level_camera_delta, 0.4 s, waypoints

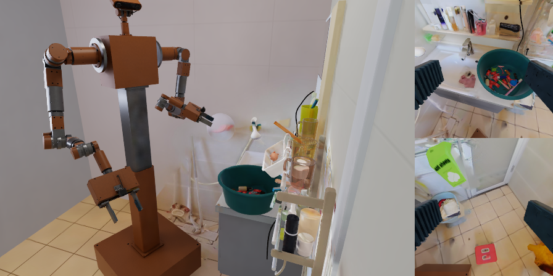R -288 561 751, 52 68 -52, -69 -2 -72, 88. L 17 396 1361, 88 47 -8, -10 1 -100, 88. Base. Camera 833, 0 34 94, 100 0 0

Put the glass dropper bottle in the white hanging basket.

R500500500500500500500 L500500500500500500500 B518508477
